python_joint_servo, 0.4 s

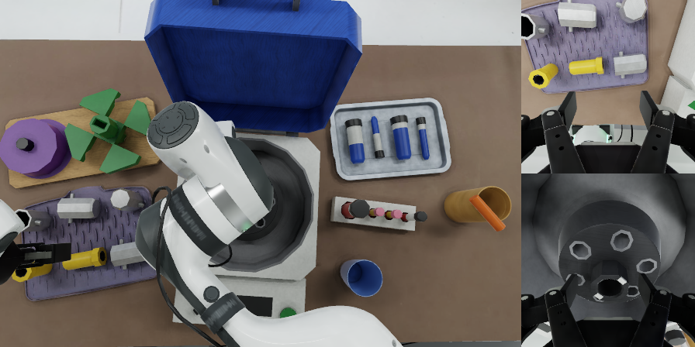R joints 53 40 -20 -62 9 85 -13, 499 32 138, -19 -21 -96, 76 -65 -1, 74. L joints 9 -30 -16 -129 -8 101 -4, 400 358 272, 0 0 -100, 7 -100 0, 68. Camera 444 9 851, 16 -2 -99, 0 -100 2
right.servo_j([0.927, 0.704, -0.341, -1.085, 0.155, 1.478, -0.220])
right.gripper.move(0.074)
left.servo_j([0.159, -0.530, -0.275, -2.260, -0.143, 1.759, -0.063])
left.gripper.move(0.068)

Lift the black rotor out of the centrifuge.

right.servo_j([0.947, 0.659, -0.346, -1.188, 0.139, 1.544, -0.236])
